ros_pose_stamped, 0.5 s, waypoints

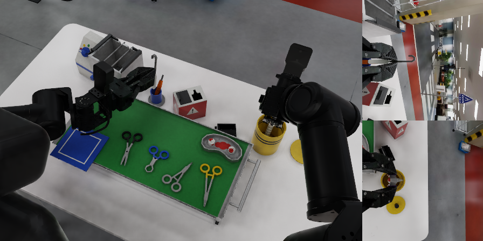R 611 -308 195, 53 1 -85, 0 -100 -1, 28. L 619 70 153, 94 -27 -20, -27 -96 -1, 4. Camera -14 -316 1007, 50 23 -83, 42 -91 0
right_pose: {position: {x: 0.6108, y: -0.3076, z: 0.1949}, orientation: {x: -0.961, y: -0.001, z: -0.276, w: 0.003}}
right_gripper: {position: 0.0282}
left_pose: {position: {x: 0.6187, y: 0.0697, z: 0.1527}, orientation: {x: 0.766, y: -0.108, z: 0.628, w: 0.085}}
left_gripper: {position: 0.0041}

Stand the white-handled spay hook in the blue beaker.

right_pose: {position: {x: 0.6113, y: -0.3059, z: 0.1712}, orientation: {x: -0.961, y: 0.003, z: -0.276, w: 0.003}}
right_gripper: {position: 0.0000}
left_pose: {position: {x: 0.6199, y: 0.0703, z: 0.1392}, orientation: {x: 0.762, y: -0.102, z: 0.634, w: 0.085}}
left_gripper: {position: 0.0000}
